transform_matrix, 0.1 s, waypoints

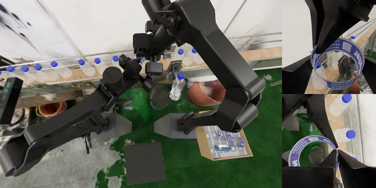R 274 -17 259, 26 33 -91, 96 1 28, 1. L 247 -22 241, 71 -69 -11, -70 -71 -7, 65. Camera -17 1 635, 31 2 -95, 1 -100 -2
right matrix: -0.096 0.960 0.263 0.274 0.946 0.005 0.325 -0.017 0.311 0.280 -0.908 0.259; gripper: 0.001
left matrix: 0.031 -0.701 0.712 0.247 -0.124 -0.710 -0.693 -0.022 0.992 -0.067 -0.109 0.241; gripper: 0.065

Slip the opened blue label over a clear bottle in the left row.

right matrix: -0.096 0.960 0.264 0.274 0.945 0.005 0.326 -0.017 0.312 0.281 -0.908 0.259; gripper: 0.000
left matrix: 0.032 -0.703 0.710 0.247 -0.124 -0.708 -0.695 -0.022 0.992 -0.066 -0.110 0.242; gripper: 0.059
